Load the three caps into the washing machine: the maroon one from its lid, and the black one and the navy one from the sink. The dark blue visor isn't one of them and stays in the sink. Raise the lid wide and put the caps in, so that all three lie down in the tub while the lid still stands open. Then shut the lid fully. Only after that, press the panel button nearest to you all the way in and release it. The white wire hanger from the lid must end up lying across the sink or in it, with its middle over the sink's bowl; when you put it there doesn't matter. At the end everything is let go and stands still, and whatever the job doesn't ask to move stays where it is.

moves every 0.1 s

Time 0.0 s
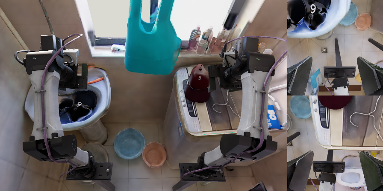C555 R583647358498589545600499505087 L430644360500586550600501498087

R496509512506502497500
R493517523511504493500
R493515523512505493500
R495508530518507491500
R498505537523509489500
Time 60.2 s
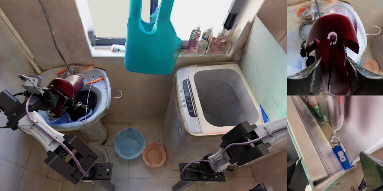C555 R657624346542533584590500456087 L399660359514532594599500486044

hold
hold
hold
R500501499
R500503499
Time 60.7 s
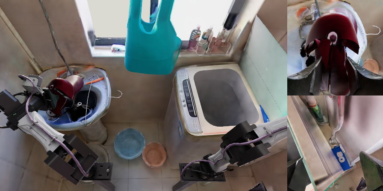C555 R657623346542533584590498456087 L399660359514532594599500486044

R499503499
R494493489
R488484479
R484480474
R476483472499499504500
R468489474499496506500
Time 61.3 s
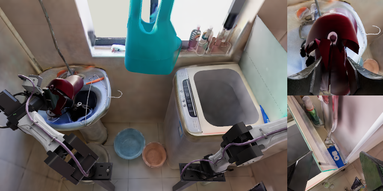C555 R655612338548529583588492453087 L399660359514532594599500486044

R468497481499495508500
R458508493499491510500
R448515502498487512500
R439516506498485511500
R446512505499487509500
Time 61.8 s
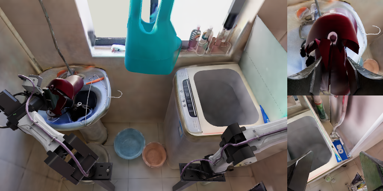C555 R645611334542533585591492459087 L399660359514532594599500486044

R444512507500487508500
R442517510499486509500
R438523513499484510500
R449521510499487510500
R450524510498484510500 L513502502499506501490
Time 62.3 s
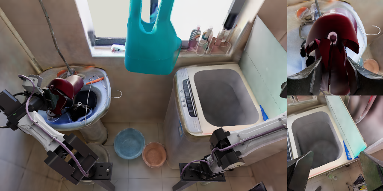C555 R629612336531534589595490471087 L399660359514532594599500485044

R450527512498480509500 L525505504499513501490
R452530512497480510500 L528505504499514501490
R449532513497479509500 L534505504499517501490
R447531513497478508500 L536505504499518501490
R448531512498479508500 L534504504499518500490
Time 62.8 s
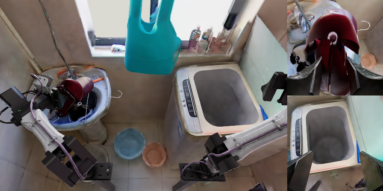C555 R617619341511538592599489492087 L409662361529534589595501469044

R448531512498479508500 L535504504499519500490
R448532512497478508500 L535503504499519500490
R451530511497479508500 L534501504500518501490
R451530510497479508500 L536501504500519501490
R450532510497479508500 L536501504500519500490
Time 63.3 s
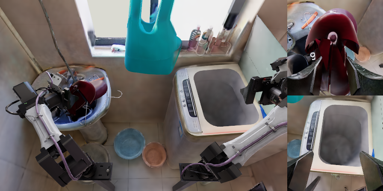C555 R603629346489542590598490517087 L421665363548537580586501448044

R452529508497480507500 L534501504500518500490
R453527509498480506500 L534501503500518499490
R455527509498480504500 L536501503500519500490
R459527509497482504500 L534500503500518499490
R460527508497482503500 L535501502499518499490
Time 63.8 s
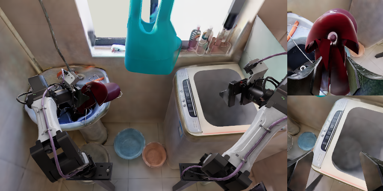C555 R587638351465545582590492543087 L433667366564538567572502430044

R462528509496483503500 L535501502499519499490
R464528507496484503500 L534501502499518499490
R464529507496484503500 L535501501499518499490
R463530507495483502500 L536502500499518499490
R464529506495484502500 L534501500498517498490
